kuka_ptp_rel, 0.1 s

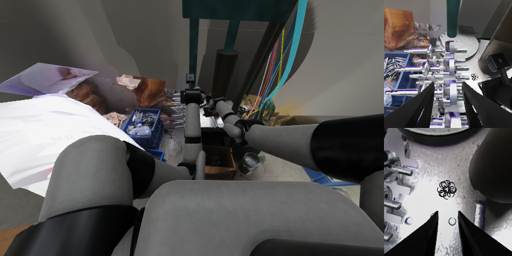R joints -36 -16 5 -47 -16 49 -13, 712 -74 45, 55 15 -82, 28 -96 0, 29. L joints 3 -28 -19 -121 -34 71 -1, 639 62 233, 87 3 -50, 3 -100 0, 40. Torso joints 292. Base. Camera 64 59 568, 69 -2 -72, 0 -100 3

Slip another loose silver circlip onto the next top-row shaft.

R: PTP_REL {A1 2.90, A2 1.48, A3 -1.49, A4 -3.81, A5 1.12, A6 0.14, A7 0.48}
R: GRIP(29.6)
L: PTP_REL {A1 0.00, A2 0.00, A3 -0.13, A4 -0.01, A5 0.00, A6 0.00, A7 0.00}
L: GRIP(41.9)
